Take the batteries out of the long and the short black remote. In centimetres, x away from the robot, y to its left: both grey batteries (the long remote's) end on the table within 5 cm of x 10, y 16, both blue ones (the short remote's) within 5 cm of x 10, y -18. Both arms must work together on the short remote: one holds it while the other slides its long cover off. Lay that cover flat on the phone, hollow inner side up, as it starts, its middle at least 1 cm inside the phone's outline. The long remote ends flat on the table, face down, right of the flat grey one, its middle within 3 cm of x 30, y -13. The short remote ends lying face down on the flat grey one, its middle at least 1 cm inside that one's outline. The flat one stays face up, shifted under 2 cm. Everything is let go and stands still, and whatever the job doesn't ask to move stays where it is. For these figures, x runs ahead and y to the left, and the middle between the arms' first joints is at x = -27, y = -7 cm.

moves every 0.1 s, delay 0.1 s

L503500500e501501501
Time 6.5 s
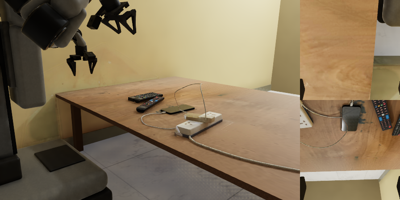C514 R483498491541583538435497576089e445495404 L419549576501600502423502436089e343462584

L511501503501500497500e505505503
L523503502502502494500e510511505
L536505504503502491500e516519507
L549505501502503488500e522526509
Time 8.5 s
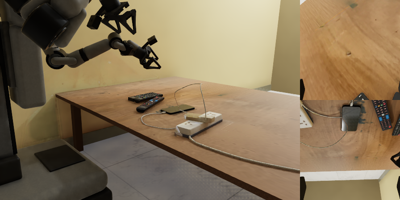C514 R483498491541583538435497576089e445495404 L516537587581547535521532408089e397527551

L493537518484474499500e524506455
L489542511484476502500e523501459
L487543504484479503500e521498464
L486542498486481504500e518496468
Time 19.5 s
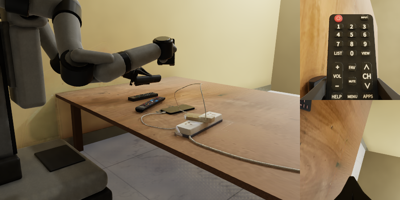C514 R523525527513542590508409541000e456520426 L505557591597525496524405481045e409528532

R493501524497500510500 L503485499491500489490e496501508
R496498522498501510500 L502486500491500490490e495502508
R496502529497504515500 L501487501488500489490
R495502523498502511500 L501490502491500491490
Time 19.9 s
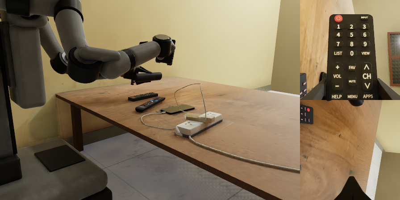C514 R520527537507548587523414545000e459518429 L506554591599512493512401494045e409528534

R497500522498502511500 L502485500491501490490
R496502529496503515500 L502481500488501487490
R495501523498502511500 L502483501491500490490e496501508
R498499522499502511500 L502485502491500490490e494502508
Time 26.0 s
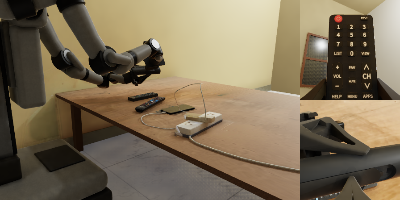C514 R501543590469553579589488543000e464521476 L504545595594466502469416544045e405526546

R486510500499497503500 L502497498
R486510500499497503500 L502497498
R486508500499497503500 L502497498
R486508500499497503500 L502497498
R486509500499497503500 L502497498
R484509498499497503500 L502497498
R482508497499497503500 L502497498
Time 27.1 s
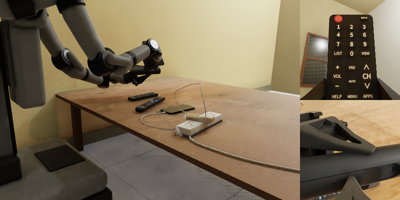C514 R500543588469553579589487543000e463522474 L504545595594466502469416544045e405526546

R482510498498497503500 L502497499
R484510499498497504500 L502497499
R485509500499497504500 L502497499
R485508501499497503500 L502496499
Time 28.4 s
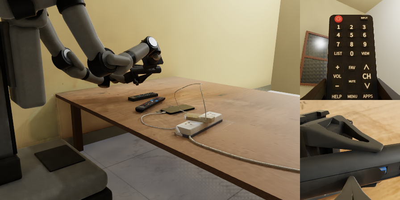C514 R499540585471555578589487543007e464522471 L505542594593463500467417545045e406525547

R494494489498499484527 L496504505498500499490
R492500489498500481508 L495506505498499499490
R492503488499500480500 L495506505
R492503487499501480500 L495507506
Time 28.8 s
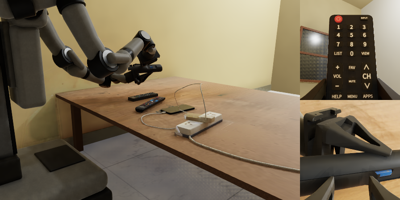C514 R495537582484562577583467545034e465522464 L505542594592461500465419547045e405524549

R492502487499501480500 L495507506e494501506
R490501488500500480500 L495506506
R492501487499500479500 L496507505
R491502487499500479500 L498507502
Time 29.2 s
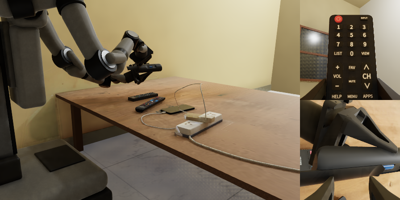C514 R491537578502565576570445545034e465521456 L505541594592460499465419547045e405524550

R492499487500500479500 L499504502
R492499487500500480500 L499503501
R491500487499500480500
R491499488499500480500
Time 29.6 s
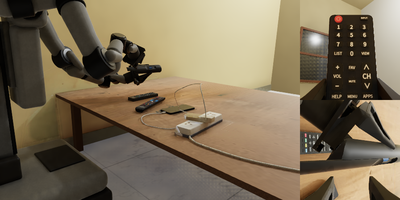C514 R487537573520562576551427546034e465519449 L504543595592461500466418546045e404524550

R491498489500500479500
R492497489500500479500
R491496489500499479500e505486491
R492494489500499479500e506485492
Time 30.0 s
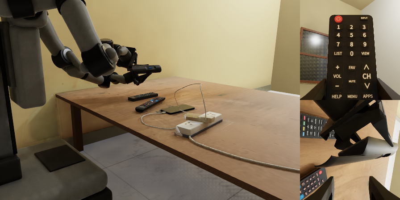C514 R483538569535556575532418547034e465517445 L504543595592461500466418546045e404524550

R493494491501500479500
R493495493501500479500
R490501498500499479500
R492506500499500479500
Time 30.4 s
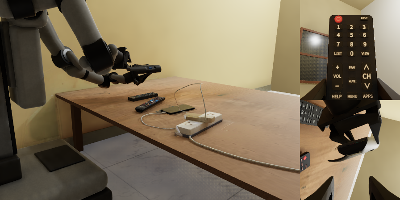C514 R479536566548543576506412547034e465514444 L504543595592461501465418546045e404524550

R491506503500500481500
R490502506501499484500
R493502505501500487500
R496502503500500493500
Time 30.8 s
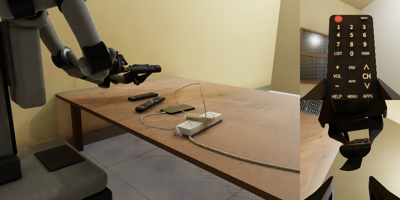C514 R475539567558530576483413547034e464516447 L504543595592461501465418546045e404524550

R496502502500500495500
R496502501500500494500
R494505502499500493500
R495504502499500493500
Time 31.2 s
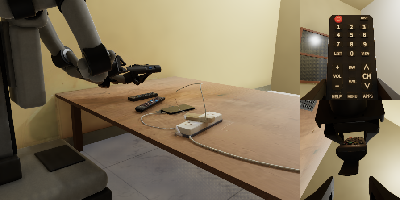C514 R474539567560524576475415547034e463517449 L504543595592461501465419546045e404524550

R496503502500500494500
R496503502500500494500
R497502501500500496500e502498505
R497503500e503497504 Le497501504
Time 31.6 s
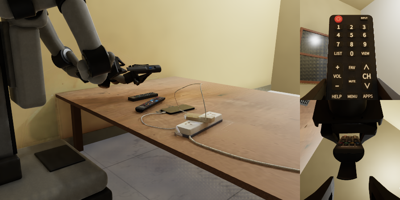C514 R472541568562519576468418547034e463518450 L504543595592461501465419546045e404524550

Le497501504
R502499501
L500502498
L501501497
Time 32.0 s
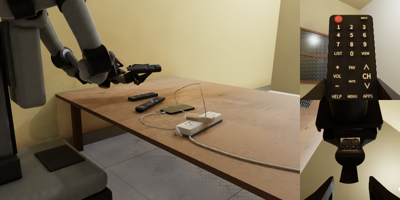C514 R471541568562519577467418547034e463518451 L504543595592461501465419547045e403525550

L501501498
hold
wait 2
R506502504
R512504508
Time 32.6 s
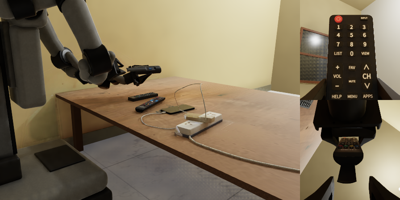C514 R472541568562519576468418547034e463518451 L504544594592462501466419547045e403525550

R514502510
R509501510
R504500507
R503500507
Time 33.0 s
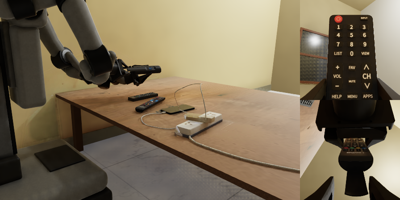C514 R477543571563520575469418548034e463519454 L504543595592461501466419547045e403525550

R504499508
R505499508
R502498505
R500499504
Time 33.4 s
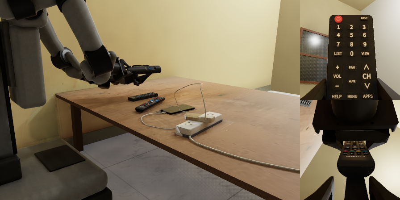C514 R479543573563520575468418548034e463519455 L504543595592461501466419547045e403525550

R501499504
R503499505
R503499506
R502499505
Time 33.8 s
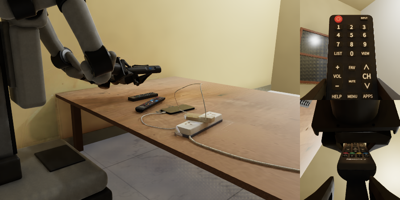C514 R480544574563520575468418548034e463519456 L504543595592461501465419547045e403525550

R501499504500499499495
R500498502500499499495
R499499501500499500484
R499499501501499500488
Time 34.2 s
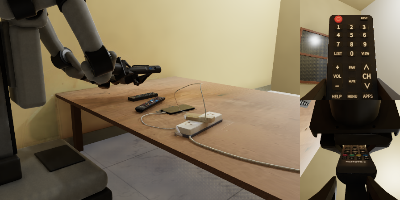C514 R481543576562520576468418548023e463519457 L504543595592462501466419547045e403525550

R499500501500499500494
R500499500
hold
hold
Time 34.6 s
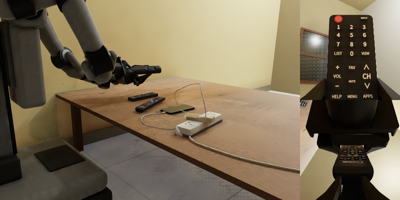C514 R481543576562519576468418548020e464519456 L504544595592462501466419547045e403525550

hold
R500494491
R501487482
R504484477502501501500
R506487478502502502500
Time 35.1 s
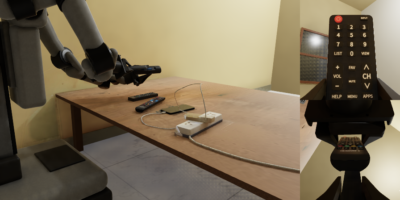C514 R481539571562519576468417546020e465516452 L504544595592462501466419547045e403525550

R508494481505502507500
R509500483508503511500
R511504485511504513500
R510508486512504514500e485516485
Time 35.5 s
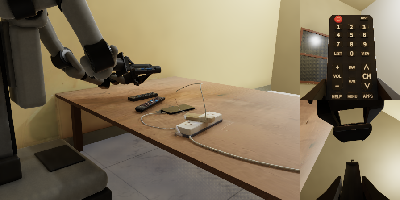C514 R484538565562519576478411540020e465515446 L504544595592462501466419547045e403525550

R510509487513505515500e483517486
R508511487512504516500
R508510488512504516500
R510507488512504514500
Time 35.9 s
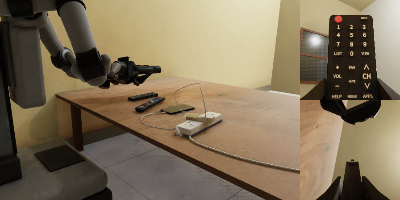C514 R489541561562519576500403524020e459521441 L504544595592462501466419547045e403525550

R508508488512504515500
R508509487512504515500
R509508487512504515500
R509509488512504515500
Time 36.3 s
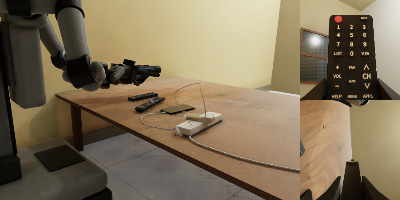C514 R494544556563519576522403507020e454525437 L504544595592462501466419547045e403525550

R509508488512504515500 L502500494502502500490
R508508488512504515500 L504501487503503500490
R508507489512504515500 L506502483504504501490
R508507490513504515500 L505504482505503502490
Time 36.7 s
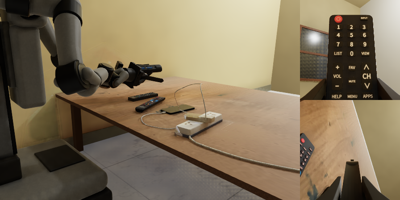C514 R499548550563520575544411488020e447530433 L505541592591459498465419546045e403525550

R509507489513504515500e472517498 L506508479505504503490
R509507489513504515500e469518499 L507511477505505504490
R507510490512504517500 L507512477506505504490
R507510490512503517500 L506510479506504503490
